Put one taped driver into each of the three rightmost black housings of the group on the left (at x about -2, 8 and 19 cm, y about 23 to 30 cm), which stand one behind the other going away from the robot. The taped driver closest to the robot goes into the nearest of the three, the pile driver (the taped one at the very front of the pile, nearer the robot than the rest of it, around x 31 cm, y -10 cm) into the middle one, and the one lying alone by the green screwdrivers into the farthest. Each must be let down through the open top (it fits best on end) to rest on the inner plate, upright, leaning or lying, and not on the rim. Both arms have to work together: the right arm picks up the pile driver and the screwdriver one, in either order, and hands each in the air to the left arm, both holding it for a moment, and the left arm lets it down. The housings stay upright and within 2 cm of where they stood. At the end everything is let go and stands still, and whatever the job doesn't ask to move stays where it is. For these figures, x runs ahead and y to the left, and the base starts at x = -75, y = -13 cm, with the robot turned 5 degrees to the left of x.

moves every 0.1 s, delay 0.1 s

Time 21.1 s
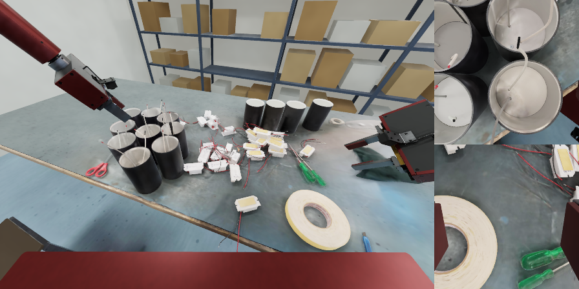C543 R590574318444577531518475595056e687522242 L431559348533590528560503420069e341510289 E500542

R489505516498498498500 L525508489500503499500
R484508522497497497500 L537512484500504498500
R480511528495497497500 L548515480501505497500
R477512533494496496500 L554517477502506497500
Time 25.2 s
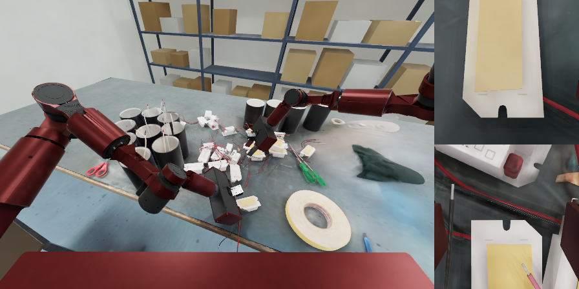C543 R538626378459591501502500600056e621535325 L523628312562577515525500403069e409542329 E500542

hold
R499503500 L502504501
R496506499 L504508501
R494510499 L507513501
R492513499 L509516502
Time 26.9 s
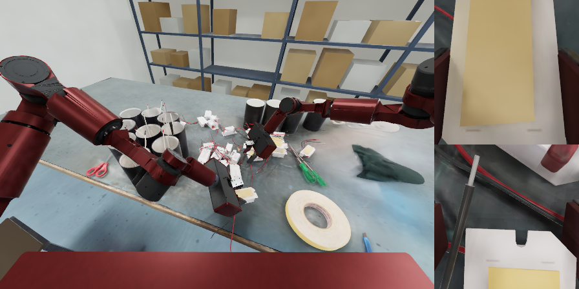C543 R538635374460592494484499599056e620542327 L519619315557581513522500402042e409526324 E500542

L470476511500501508490
R505499501 L467475510499501509490
R511500502 L453468512498503514490
R513500503 L448463512497503515490
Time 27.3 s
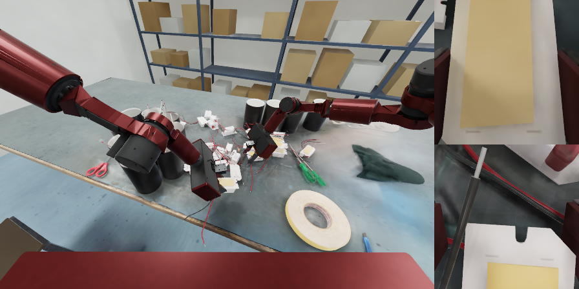C543 R539635374460592493481499598056e620543327 L502608320543590510516504401042e403503312 E500542

R512500502 L447464511497504515490
R508500502500500500482 L447464512498504515490
R503500502500500500482 L448464513498503515490
R501500502500500500464 L447464513498504515490
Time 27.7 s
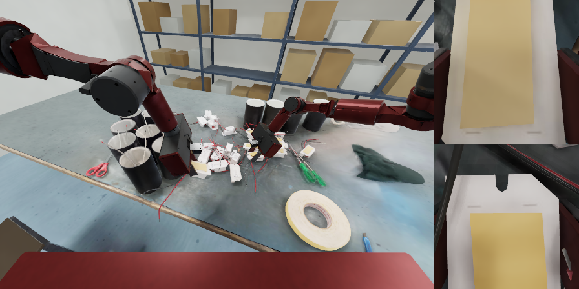C543 R543635375460592493482499598042e623543327 L477591326518598505508503400042e389502309 E500542

R500500502500499500465 L447464513499504515490
R500500501500499500460 L448472513499503514490
R500500500500500500460 L449480513499504513490
R500500500500500500460 L450491513499503511490
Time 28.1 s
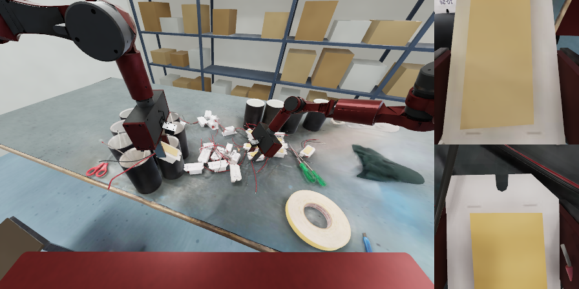C543 R543635375461592492481500598042e622543327 L457580331500600503501503400042e384499306 E500542

L451498512499502510490
L451501512499503510490
L451501512499503510490
L461501510499502508490
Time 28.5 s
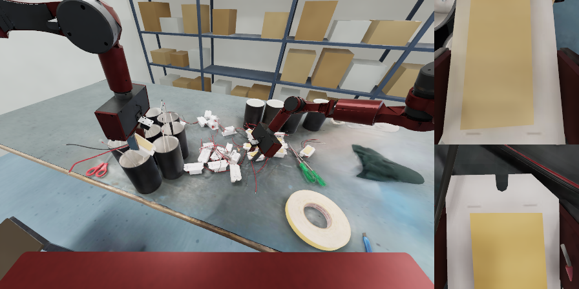C543 R543635375460592492481500598042e622543327 L437578336485599502497501400042e377500305 E500542

L471501508499501506490
L485500504e496498497
L496500501e499496496
hold
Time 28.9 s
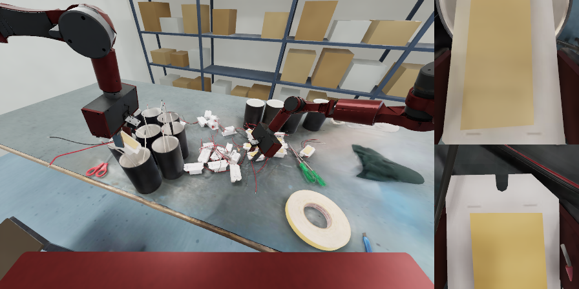C543 R543635375460592492481500598042e622543327 L426579339477597501495500400042e374501305 E500542

hold
hold
R500498500 L500505500
R500496500 L500510500
R500493499 L500520500
